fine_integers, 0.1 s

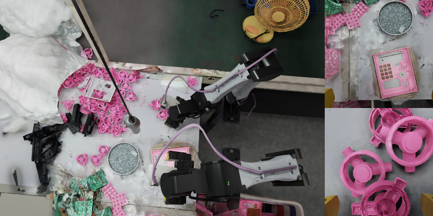R 278 -75 24, 51 -6 -86, -31 -94 -12, 79. L 275 203 310, 46 -1 -89, 1 -100 2, 94. Camera 295 203 1088, 2 -27 -96, -100 -8 0
27811,-7476,2391,-29527,5283,-8229,7883,27476,20277,31025,30379,164,7421,9434

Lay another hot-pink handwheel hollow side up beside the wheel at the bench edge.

27660,-7912,1563,-29800,5525,-7920,7941,27468,20278,31022,30378,170,7416,9440
